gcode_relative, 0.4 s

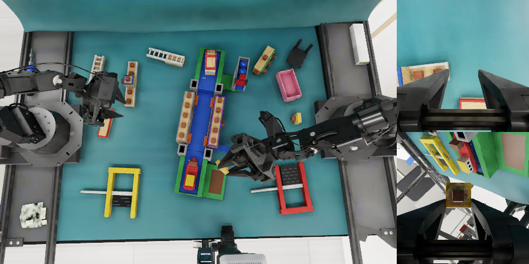R -125 -67 148, -21 78 -59, -49 -61 -63, 30. L 67 239 73, -7 -49 -87, -99 17 -1, 38. Camera -164 7 800, 21 0 -98, -2 -100 0

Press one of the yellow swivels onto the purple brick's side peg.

T1 G91 G1 X55.2 Y-52.8 Z-14.0 A-4.1 B21.1 C-26.7 S15.7
T2 G91 G1 X0.0 Y0.0 Z0.0 A0.0 B0.0 C0.0 S36.9
